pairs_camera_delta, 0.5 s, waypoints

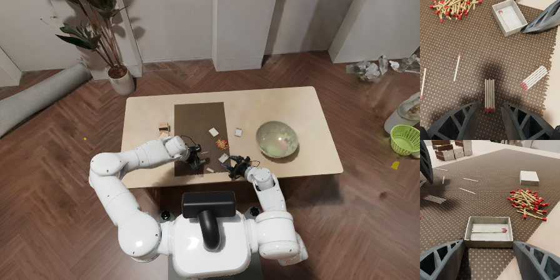R 87 111 1373, -63 -30 71, 69 -63 35, 49. L -65 108 1340, 41 29 87, 39 80 -45, 23. Camera 1262, -1 -49 -87

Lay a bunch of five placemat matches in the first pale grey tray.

R: position x=+0 y=+0 z=+0 rotation rx=+0.1 ry=+0.0 rz=+0.0 grip=-2 | L: position x=+13 y=+8 z=+29 rotation rx=-0.1 ry=-0.1 rz=-0.1 grip=+1
